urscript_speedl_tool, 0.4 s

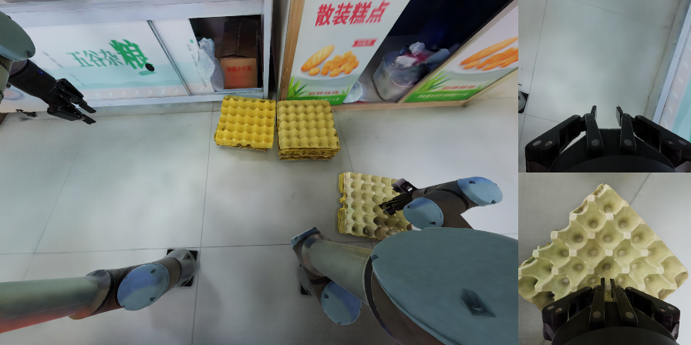R 555 686 75, 1 100 0, 83 -1 56, 13. L -614 408 364, 1 100 0, -28 0 96, 44. Camera 759, -2 94 33, 100 2 0

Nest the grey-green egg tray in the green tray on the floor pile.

speedl(in_tool([0.000, -0.001, 0.005, 0.02, 0.01, 0.00]), a=5) # right
rq_move(128) # right
speedl(in_tool([0.000, 0.000, 0.000, 0.00, 0.00, 0.00]), a=5) # left
rq_move(129) # left
